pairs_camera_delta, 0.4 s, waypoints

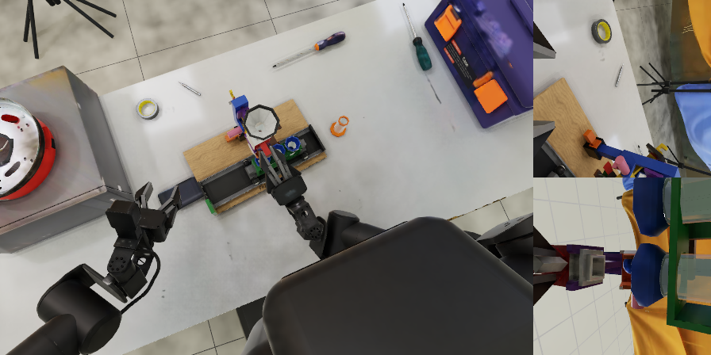R 3 -56 708, -48 -84 -25, -85 51 -8, 17. L -242 30 710, 11 -73 68, 99 12 -2, 57. Camera 893, 0 -19 -98

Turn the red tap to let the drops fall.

R: position x=-1 y=+1 z=+0 rotation rx=-2.1 ry=-3.0 rz=+0.0 grip=-1 | L: position x=+0 y=+0 z=+0 grip=+1
